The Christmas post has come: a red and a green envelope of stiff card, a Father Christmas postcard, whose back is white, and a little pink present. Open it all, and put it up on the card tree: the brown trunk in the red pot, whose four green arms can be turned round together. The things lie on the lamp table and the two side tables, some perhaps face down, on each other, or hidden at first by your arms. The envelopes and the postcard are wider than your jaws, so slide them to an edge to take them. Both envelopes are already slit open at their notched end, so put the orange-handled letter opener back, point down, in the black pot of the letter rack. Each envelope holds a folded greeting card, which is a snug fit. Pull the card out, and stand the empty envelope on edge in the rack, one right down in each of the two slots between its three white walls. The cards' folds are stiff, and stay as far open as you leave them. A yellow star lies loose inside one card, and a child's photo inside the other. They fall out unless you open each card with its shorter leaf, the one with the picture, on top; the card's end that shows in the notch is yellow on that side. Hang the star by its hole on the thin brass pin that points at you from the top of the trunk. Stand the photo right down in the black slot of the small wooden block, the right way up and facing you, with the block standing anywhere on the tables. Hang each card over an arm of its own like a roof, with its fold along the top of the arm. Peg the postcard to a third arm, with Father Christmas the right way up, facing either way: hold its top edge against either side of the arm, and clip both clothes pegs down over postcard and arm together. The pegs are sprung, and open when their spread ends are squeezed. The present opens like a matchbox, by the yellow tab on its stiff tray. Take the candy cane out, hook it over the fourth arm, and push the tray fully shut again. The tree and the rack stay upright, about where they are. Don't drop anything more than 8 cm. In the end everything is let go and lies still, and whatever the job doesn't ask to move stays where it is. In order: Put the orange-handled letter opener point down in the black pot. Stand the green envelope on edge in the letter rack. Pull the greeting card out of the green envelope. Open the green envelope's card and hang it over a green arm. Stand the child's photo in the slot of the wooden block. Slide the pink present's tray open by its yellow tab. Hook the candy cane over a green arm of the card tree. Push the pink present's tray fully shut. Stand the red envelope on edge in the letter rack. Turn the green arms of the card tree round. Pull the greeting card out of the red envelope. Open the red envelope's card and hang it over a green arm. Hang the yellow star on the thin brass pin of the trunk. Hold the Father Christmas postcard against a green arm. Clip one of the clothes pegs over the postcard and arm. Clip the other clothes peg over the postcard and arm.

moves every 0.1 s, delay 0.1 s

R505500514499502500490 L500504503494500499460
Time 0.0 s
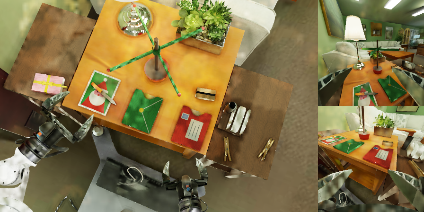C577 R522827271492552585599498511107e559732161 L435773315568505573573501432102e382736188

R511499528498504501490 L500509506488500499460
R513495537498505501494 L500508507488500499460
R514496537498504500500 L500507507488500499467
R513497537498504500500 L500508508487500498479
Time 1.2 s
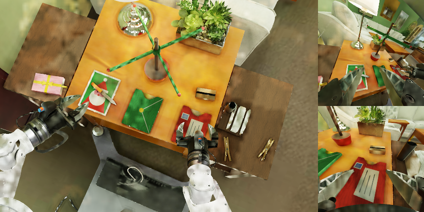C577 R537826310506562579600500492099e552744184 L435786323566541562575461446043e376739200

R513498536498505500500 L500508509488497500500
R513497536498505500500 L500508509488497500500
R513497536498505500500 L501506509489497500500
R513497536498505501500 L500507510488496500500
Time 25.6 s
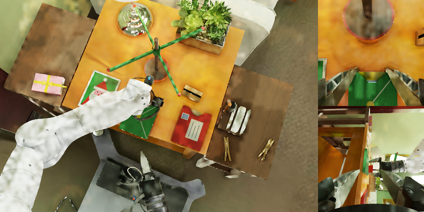C577 R485825279474507596498400507065e537753182 L487832332509596525593500463076e416735277

L497501492
L499501497
L500487501499500499495
L501473503499501499495
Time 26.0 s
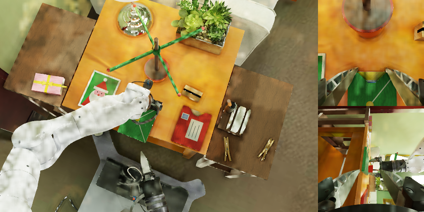C577 R485825279474507596498400507065e537753183 L486829331510597523593500462073e411735277

R495500514 L498467496496506495500
R490500528 L494469485493511492500
R491497526 L490481489495507495500e471483509
R496498512 L492482486494508494500e472480509
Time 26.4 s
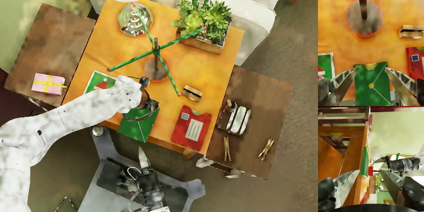C577 R483824286474506596498400506065e535753185 L484820327519597515589490455071e402731279

L491477480493512492500
L489483488496508494500
L492483485495508493500
L491478478492511491500e472475504
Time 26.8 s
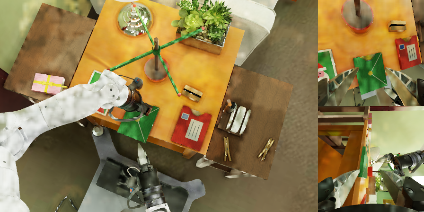C577 R483825287474507596498400506065e535754187 L481811318532595500578473443071e391723281

L489483488495507494500e478473507
L488483488496508494500
L490478478494511491500
L489484487496507494500
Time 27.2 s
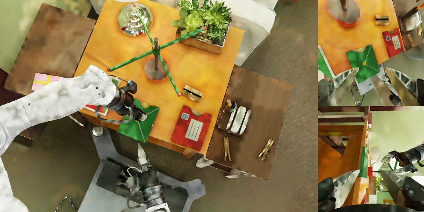C577 R483825287474507596498400506065e534754187 L478804312541591489568462437071e383716281

L491483486496507493500e484480499
L490478478494511489500e481475499
L488484488496507493500
L489484487496507493500
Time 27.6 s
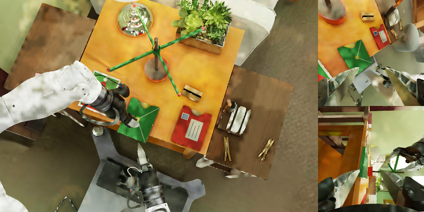C577 R483825287474507596498400506065e534754187 L474797305549584478556450434071e376709279

L490478479495510489500
L490484487496506492500
L490485485496506492500e491483498
L490479480495509489500e490481497
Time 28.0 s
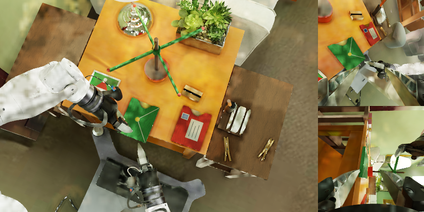C577 R483825287474507596498400506065e534754187 L472789297558574466539438432071e371705277

L488485487497507493500
L490484487497506492500
L489479480496508488500
L489485486497506491500
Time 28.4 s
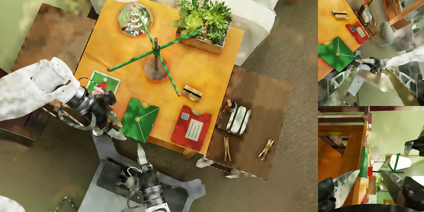C577 R483825287474507596498400506065e534754187 L467780290564563455521430432071e368701276

L490485485496506491500
L489479480495507487500
L490486486497505491500
L490488487497504492500
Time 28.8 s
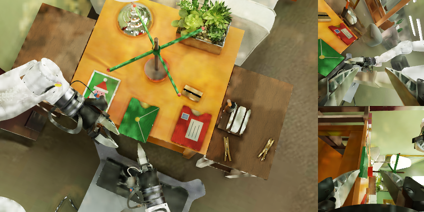C577 R483825287474507596498400506065e534754187 L464772283568549446503424435071e365699273

L491483484497505490500
L489486485497505491500
L493493491498503495500
L495495493498502496500
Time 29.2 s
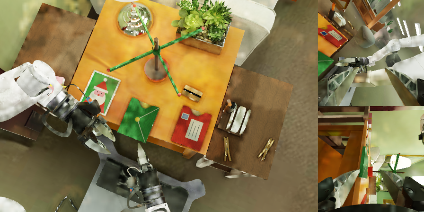C577 R483825287474507596498400506065e534754187 L461767278570539440490422438071e364698272

L494493492498502495500
L494493492498502496500
L496494494499502497500
L497495495499502497500
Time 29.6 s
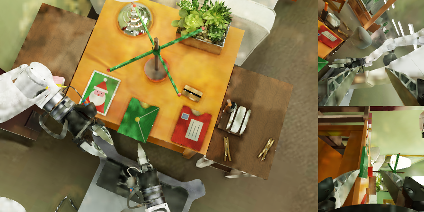C577 R483825287474507596498400506065e534754187 L459764276570534438485422439071e363698271

L497496494499501497500
L496497495499501497500
L497496495499501497500
L497496496499501497500
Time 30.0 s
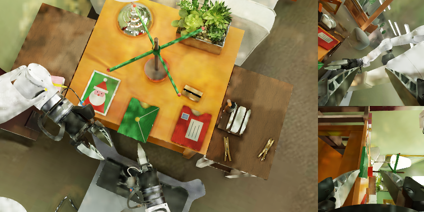C577 R483825287474507596498400506065e534754187 L458762273571530436479422441071e363698271

L498497497
hold
hold
hold
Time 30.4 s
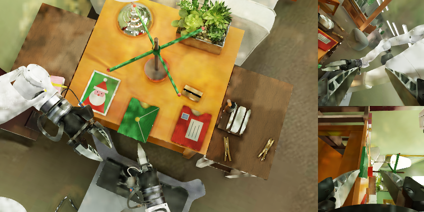C577 R483825287474507596498400506065e534754187 L458762273571529436478422441071e362698271

R500507507499500500476
R499513514499500500476
R499509512500500500486
R499505512
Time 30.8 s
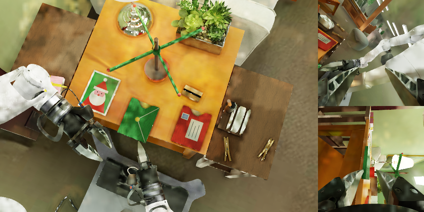C577 R482828290473508596498400507041e531755190 L458762273571529436478422441071e362698271

R498504512
R498502513
R499501507
R500500506
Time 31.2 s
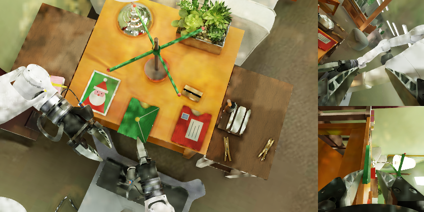C577 R481830294473508596498400508041e527756193 L458762273571529436478422441071e362698271

R499500506
R498500508
R498501507
R499500507
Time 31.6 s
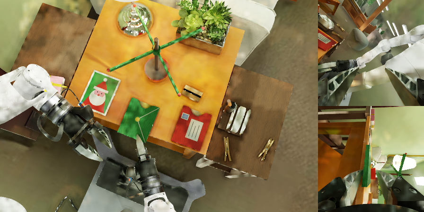C577 R481830297473508596498400507041e526756195 L458762273571529436478422441071e362698271

R499500507
R500500504
R500500502500500500460
R500500500500500500460
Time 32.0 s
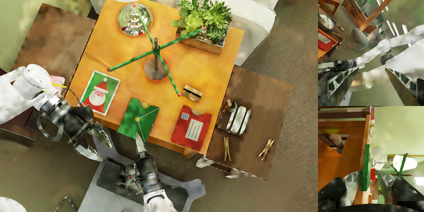C577 R480830298473507596498400507019e525756196 L458762273571529436478422441071e362698271

R500500500500500500475
R501501500500500500489
R501501500500500500489
R500501500500500500489
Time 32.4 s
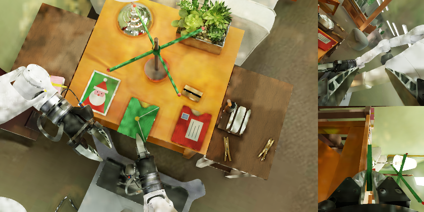C577 R480830298473507596498400507012e525756196 L458762273571529436478422441071e362698271

hold
hold
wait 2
R501486498500499499490
R501472496500498498490
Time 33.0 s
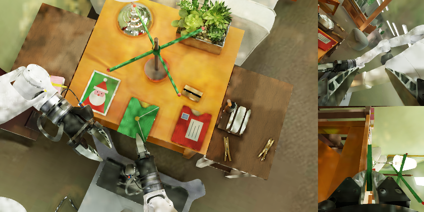C577 R480829298473508596497400508012e529754195 L458762273571529436478422441071e362698271

R503464488502492495490
R502465481503486493490
R507469477504483491490
R507470476504482491490
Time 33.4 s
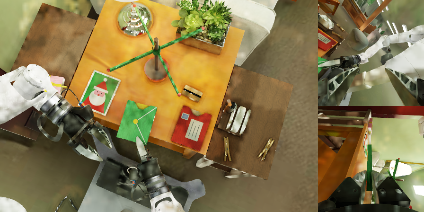C577 R481816292458509590486401504012e546747191 L458762273571529436478422441071e362698271

R506470476504483491490
R506470475505483491490
R506470475506482492490
R508471476506483492490
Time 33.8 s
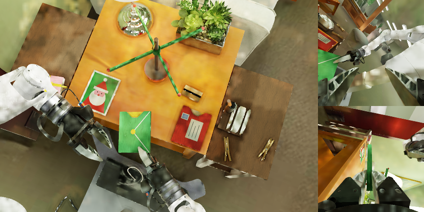C577 R484804280436511576473404491012e563733189 L458762273571529436478422441071e362698271

R508470477507483493490
R506470476508482493490
R507470476508483493490
R507470477508483494490
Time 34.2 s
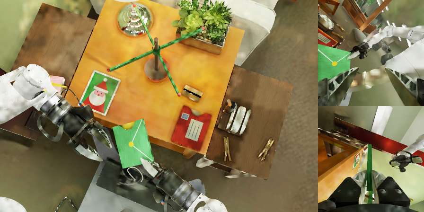C577 R486795271421512561468409476012e571723187 L458762273571529436478422441071e362698271

R507470476509483495490
R507470477509483495490
R506473478508484496490
R505476483508487498490
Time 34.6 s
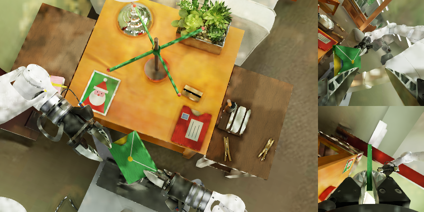C577 R488783260409512539470415456012e575714185 L458762273571529436478422441071e362698271

R504481486506489499490
R502488492503494499490
R502490494503495499490 Le502496503
R501489491504494500490 Le502496503
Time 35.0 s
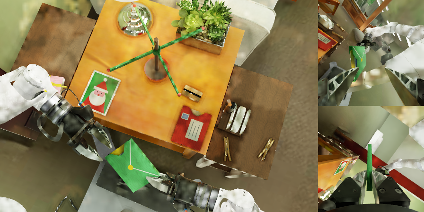C577 R489779257406512531473418450012e577711184 L458762273571528435478422442071e363698271

R501489493504494500490
R501491495503496500490
R502492496503497500490
R501493495502496500490
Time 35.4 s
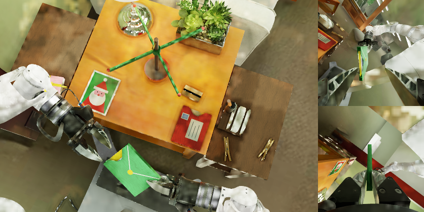C577 R490776254404511526476420445012e577710184 L458762273571529435478422441071e363697271

R500493495502496500490
R501493495503497500490
R501494496502497500490
R500495498
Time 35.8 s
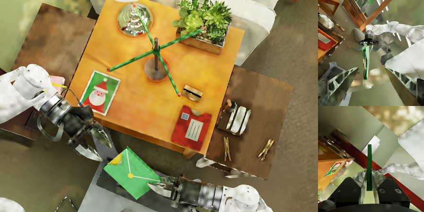C577 R491775253403511522478421442012e577709184 L458762273571529436478422441071e363697271

R499496499
R498498499
R498498499
R499498499
R499498499
R499498499
R499498499
R499498499
R499498499
R499498499
hold
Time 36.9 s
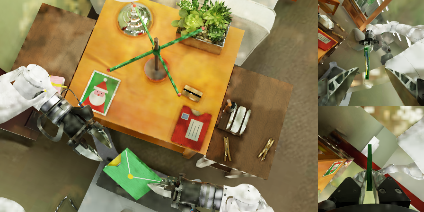C577 R490774252403511521479421442012e577709184 L458762273571529436478422441071e363697271

hold
hold
L507509498500500501461
L513516496500500501461
L512514494499500500475
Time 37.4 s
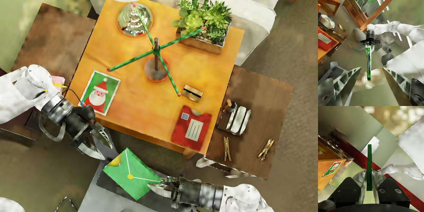C577 R490774252403511521479421442012e577709184 L461765272571530436479422441039e364698272

L510510494499500500494
L509509493
L509507492
L505504494
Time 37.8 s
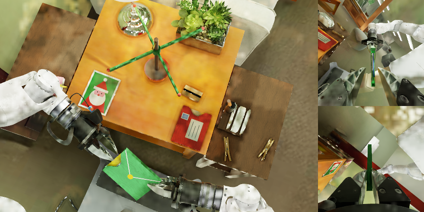C577 R490774252403511521479421442012e577709184 L465768270571529436479422441033e366700274

L504502494
L505502494
L506502493
L505502494
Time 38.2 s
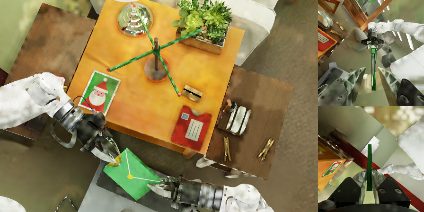C577 R490774252403511521479421442012e577709184 L467769269571529436479422441033e366701274

L505503494
L503502495
L501501496500500500467
L500500498500500500467
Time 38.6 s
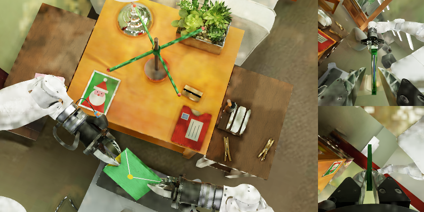C577 R490774252403511521479421442012e577709184 L468770267571529436479422441019e367702274

L499500499499500500481
hold
hold
hold
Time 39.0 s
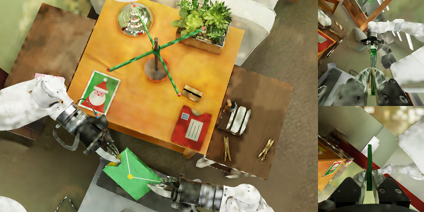C577 R490774252403511521479422442012e577709184 L468770267571529436479422442002e367702274

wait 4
R501501499 L499500500
R503501498 L498500501
R504502496 L497499502
R506503495 L496500504
R511506492 L494499507
R515508489 L491499510
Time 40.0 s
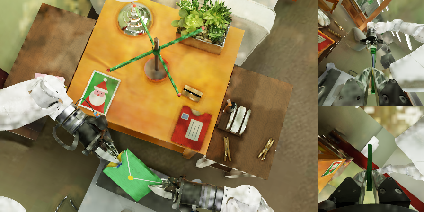C577 R492774251403510521480422441012e577708183 L467769267571528435478421443002e367702274

R517510486 L489498512
R517510485 L489497512
R518511484 L489497512
R518511484 L490496512
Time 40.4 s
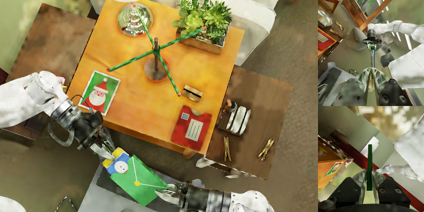C577 R498776246403510521480422441012e577708181 L463768271571528435479421443002e366701274

R516510485 L491496511
R515510487 L492497511
R513509489 L493498510
R507506493 L497498506
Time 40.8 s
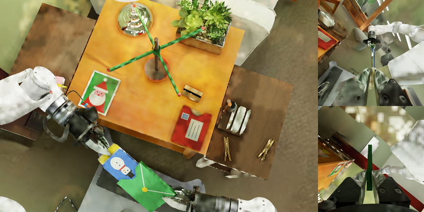C577 R503778241403510521479422441012e577707179 L460767274571528435479421442002e366700274

R506505494 L497498505
R506505494 L497497505
R506505493 L497497506
R506505493 L497497505
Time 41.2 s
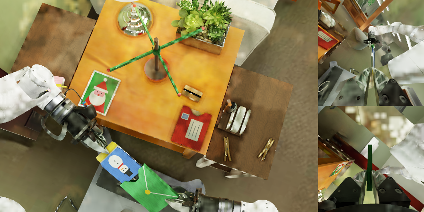C577 R505779240403510521479422441012e577707178 L459766274571528435479421442002e366700274

R506505493 L497498505
R506505495 L497498504
R504504497 L499497503
R503503498 L500498502
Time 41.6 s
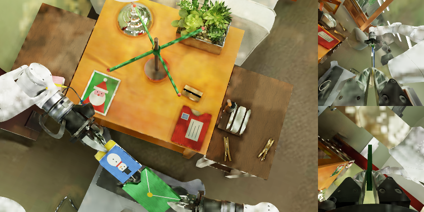C577 R506780238403510521479422441012e577707178 L458766276571529436479421442002e365700274

R502503498 L500498501
R501503499 L501498500
R501503499 L501498500
R501502499 L501498500
R501502499 L501498500
R501502499 L501498500
R501502499
R501502499
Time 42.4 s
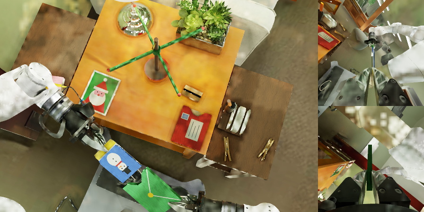C577 R507780238403511521479422442012e578706177 L458766276571529436479422442002e365700273

R500502499
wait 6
R515500506500507496490 L501509503497493501499
R529500512500514493490 L502519506494486502499
R523498509500510495490 L498517502495490502499
R521497509500510495490 L498518501494490501499
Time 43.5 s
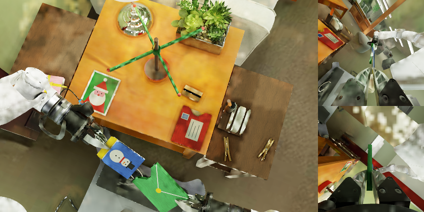C577 R514781240407517532467423446012e578702172 L458770277578527443487419443002e364700272

R527498514499514492490 L502520506492486501499
R522498510500510494490 L499518501494490502499
R520496510500509495490 L499517501494490501499
R527498515499513493490 L502520505492486500499
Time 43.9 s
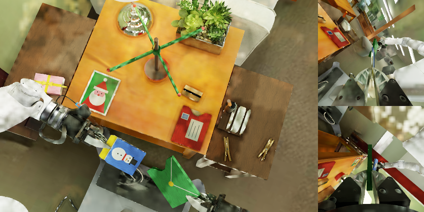C577 R525781245417528548449426455012e577696164 L460777281588522457497414450002e363703270

R534499517499516490490 L500528504489484500499
R532499517499516490490 L500528503489484500499
R531498518499515490490 L500529503489484500499
R530498519499515490490 L500528502489485499499
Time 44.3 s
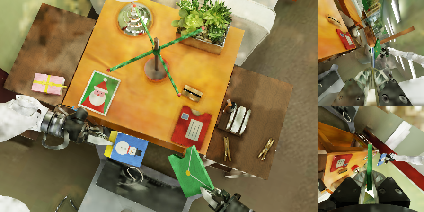C577 R539783252435541564430435471012e575690158 L461786284596516477506407463002e364709268

R529499521499515490490 L501528502489485497499
R527500521499514489490 L500528503489485497499
R527500523499514489490 L500528501488485497499
R526499524499514489490 L500528502488485496499
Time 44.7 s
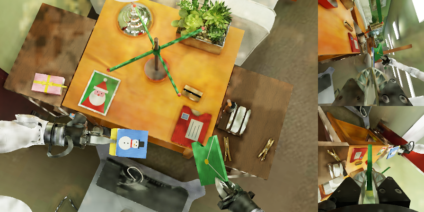C577 R552785260458552574416447490012e574686155 L461796287600508497508402479002e367718266

R524500526498513488490 L501527502488486495499e511532485
R522500527498513488490 L501527503489486495499e512533482
R520500530499512488490 L501526505489486494499
R518501531500511489490 L501526503489486494499
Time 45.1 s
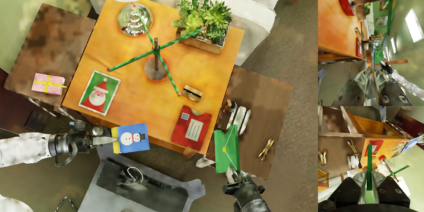C577 R563787270484561578407464509012e574686155 L462806290599501516502400496002e372728261

R508499522500506493490 L500518501493491496499
R507499523500506493490 L499509497497498499499
R514502529499509490490 L499502501
R507499527501506492490
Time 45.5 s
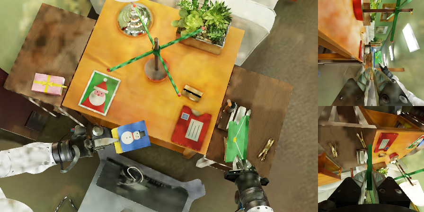C577 R569789278500563577405475520012e576690160 L462809290598500521500400500002e375734258

R504499528501505492490
R510502530500507491490 Le498502494
R507501532500506492490 Le498502494
R506500527500504493490
